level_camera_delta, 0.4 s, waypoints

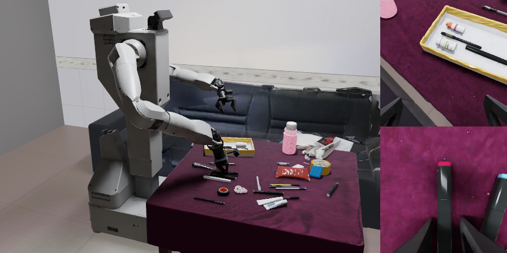R 190 864 1662, 34 94 -3, -10 0 -100, 30. L 258 691 2204, 29 65 -70, -93 0 -38, 89. Base. Head 0 60. Camera 880, 0 34 94, 100 0 0

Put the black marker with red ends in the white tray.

R500499502501499500470 L500500500500500500500
